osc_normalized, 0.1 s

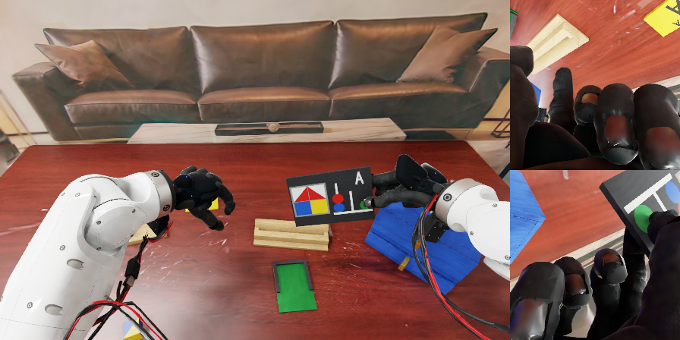R 534 -216 198, -4 87 -49, -93 15 34, 3, tips -42 -149 165, -19 -155 152, -30 -151 102, -14 -149 95, -3 -130 70. L 525 61 142, -18 -50 -85, 95 -31 -2, 27, tips -26 137 201, -10 163 190, -1 133 118, 2 131 100, 14 126 83. Camera 165 -9 616, 73 1 -68, 1 -100 0

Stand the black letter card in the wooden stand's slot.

[-0.008, 0.045, -0.013, 0.025, -0.003, 0.000, 1.00, 0.000, 0.000, 0.000, 0.000, 0.000, 0.000, 0.000, 0.000, 0.000, 0.000, 0.000, 0.000, 0.000, 0.000, 0.000, 0.023, -0.004, 0.010, -0.017, 0.021, 0.014, 0.43, 0.000, 0.000, 0.000, 0.000, 0.000, 0.000, 0.000, 0.000, 0.000, 0.000, 0.000, 0.000, 0.000, 0.000, 0.000]
